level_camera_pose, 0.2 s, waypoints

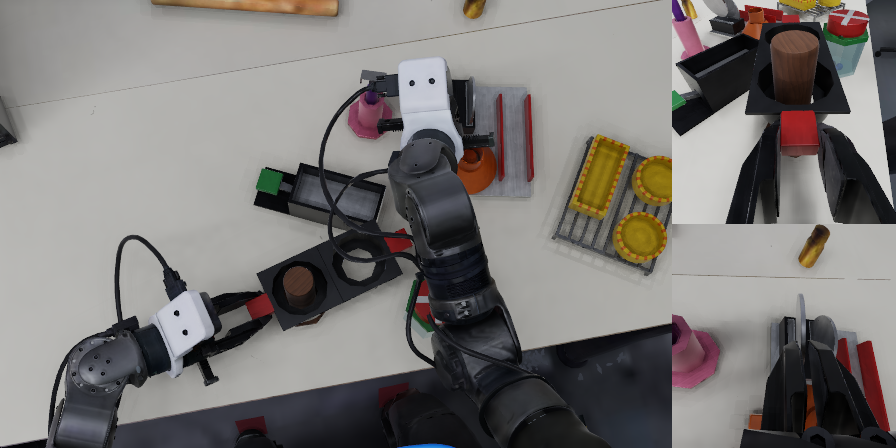R 121 879 389, 22 61 76, 95 -31 -3, 3. L -84 885 155, 84 34 41, 44 1 -90, 22. Camera 958, 0 96 27, 100 0 0
R530720347522561576595469497003 L479721289584534541544501410022

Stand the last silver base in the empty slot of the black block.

R530722347522561576595469497000 L479721289584534541544501410007
